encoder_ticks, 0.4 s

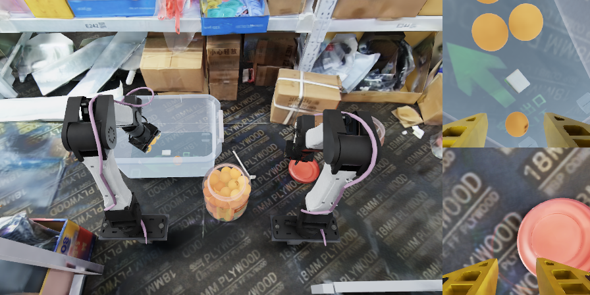R joints -3 101 32 -1 3 7, 297 -291 114, 34 -6 -94, -18 -98 0, 30. L joints 5 109 52 -21 9 -52, 339 272 129, 21 -14 -97, 80 -54 25, 44. Camera -197 -12 1011, 50 1 -86, 1 -100 0
2016,3198,2418,2033,2077,2128,30,2103,3292,2639,1809,2151,1457,44

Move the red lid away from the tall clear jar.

2015,3283,2404,2131,2076,2127,30,2103,3292,2639,1806,2151,1457,44
